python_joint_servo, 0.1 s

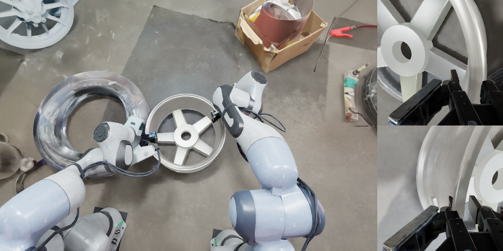R joints 3 20 5 -108 21 118 -34, 565 -145 156, -20 31 -93, -48 79 37, 24. L joints -20 -16 0 -160 -36 157 -20, 400 137 154, 18 -32 -93, -49 79 -37, 24. Camera 188 -71 1161, 31 5 -95, 17 -99 0
right.servo_j([0.056, 0.346, 0.092, -1.889, 0.362, 2.056, -0.598])
right.gripper.move(0.024)
left.servo_j([-0.343, -0.286, -0.001, -2.793, -0.630, 2.736, -0.343])
left.gripper.move(0.024)

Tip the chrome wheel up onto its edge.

right.servo_j([0.038, 0.279, 0.092, -1.865, 0.370, 1.997, -0.584])
right.gripper.move(0.000)
left.servo_j([-0.335, -0.344, -0.033, -2.752, -0.597, 2.704, -0.404])
left.gripper.move(0.000)
